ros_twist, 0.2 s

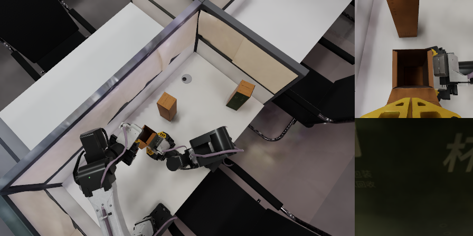R 243 -52 73, 96 11 -25, 11 -99 1, 75. L 259 -4 296, 7 -61 -79, -99 -13 1, 0. Camera 75 -30 1009, 17 -19 -97, -74 -67 0

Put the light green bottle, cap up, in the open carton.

right_twist: {linear: {x: 0.000, y: 0.000, z: 0.002}, angular: {x: 0.00, y: -0.01, z: -0.02}}
right_gripper: {position: 0.069}
left_twist: {linear: {x: 0.002, y: -0.001, z: 0.002}, angular: {x: 0.00, y: 0.00, z: 0.00}}
left_gripper: {position: 0.000}
